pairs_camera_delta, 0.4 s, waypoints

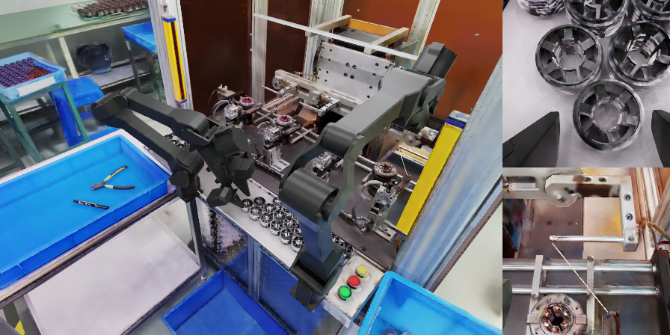R 377 -89 711, 52 15 84, 72 45 -53, 86. L -21 86 864, 50 76 42, -34 61 -71, 43. Camera 785, 0 -76 -65

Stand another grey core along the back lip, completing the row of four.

R: position x=+0 y=-1 z=+0 rotation rx=+0.1 ry=+0.1 rz=-0.1 | L: position x=+0 y=+8 z=+6 rotation rx=-0.3 ry=+1.1 rz=+0.0 grip=-1
